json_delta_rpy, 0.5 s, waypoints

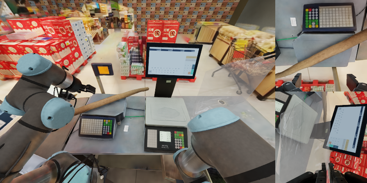R 394 -447 688, 61 28 -74, 67 32 67, 8. L 373 361 434, 51 -2 -86, 0 100 -2, 87. Camera -28 5 847, 73 9 -68, 12 -99 -1

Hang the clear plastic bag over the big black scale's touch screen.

{"right": {"position": {"x": 102.8, "y": 151.5, "z": 8.0}, "rotation": {"roll": 4.5, "pitch": -2.5, "yaw": -13.9}, "grip": 0.00}, "left": {"grip": 1.00}}
